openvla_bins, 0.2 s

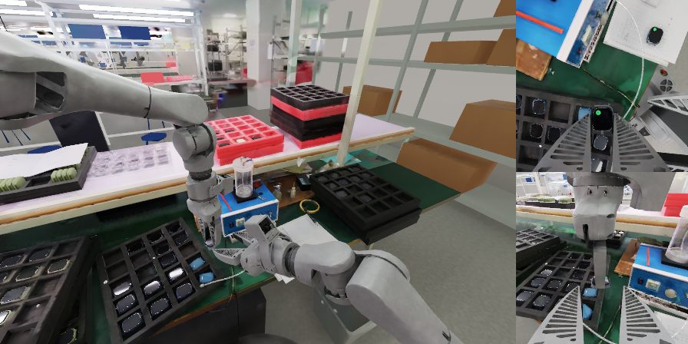R -89 209 605, -68 12 72, 64 -39 66, 69. L -147 213 659, -1 86 51, 77 33 -55, 35. Base. Camera 671, 0 -86 -51

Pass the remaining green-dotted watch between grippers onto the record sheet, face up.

128 128 128 128 128 128 148 129 128 128 128 128 127 68 128 128 128
